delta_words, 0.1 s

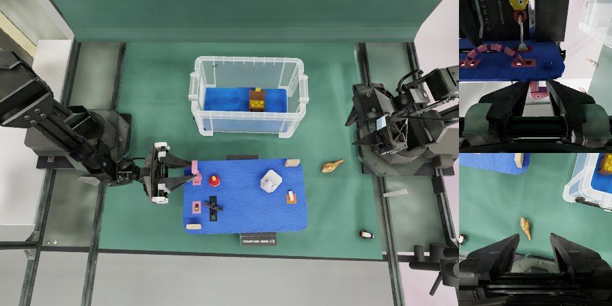R 283 634 248, -39 92 -6, -19 -1 98, 44. L -108 708 173, 100 -1 3, -3 1 100, 21. Camera 873, -1 95 30, 100 1 0

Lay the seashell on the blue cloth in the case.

R left 3 down 39 near 8 ccw 5 tipright 1 close 1 L left 22 up 2 near 6 cw 1 tipleft 1 open 1
